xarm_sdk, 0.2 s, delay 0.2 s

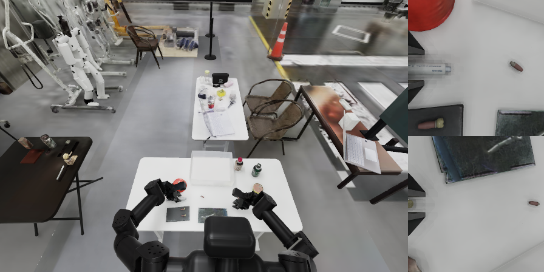R 440 -142 30, 13 48 -87, 97 -25 0, 20. L 472 254 25, 6 -42 -91, -99 -13 0, 33. Camera -51 77 1263, 68 1 -74, 4 -100 2
right.set_servo_cartesian([440.4, -142.0, 30.2, 179.8, -30.0, 75.4])
right.set_gripper_position(157)
left.set_servo_cartesian([471.7, 254.5, 25.2, -179.9, -25.0, -82.4])
left.set_gripper_position(259)

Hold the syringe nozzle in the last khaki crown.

right.set_servo_cartesian([439.7, -141.6, 18.8, 180.0, -30.0, 75.3])
right.set_gripper_position(167)
left.set_servo_cartesian([470.5, 253.6, 19.7, -180.1, -25.1, -82.3])
left.set_gripper_position(0)
